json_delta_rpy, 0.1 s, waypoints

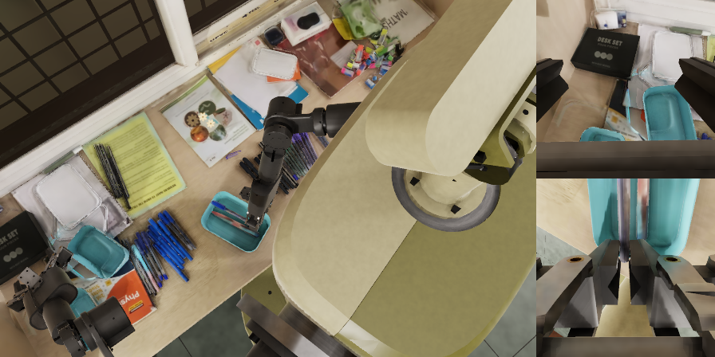R 282 4 118, -7 32 -94, 14 -93 -33, 7. L 586 402 253, 72 0 -69, -2 -100 -2, 78. Base. Camera 104 186 1287, 18 -24 -95, -79 -61 0

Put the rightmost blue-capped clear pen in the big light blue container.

{"right": {"position": {"x": -2.5, "y": 2.8, "z": 0.5}, "rotation": {"roll": 0.3, "pitch": 0.1, "yaw": 0.9}, "grip": 0.00}, "left": {"position": {"x": 0.2, "y": 0.2, "z": 0.5}, "rotation": {"roll": 0.0, "pitch": 0.1, "yaw": -0.1}}, "base": {"forward": 0.0, "left": 0.0, "turn_left": 0.1}}
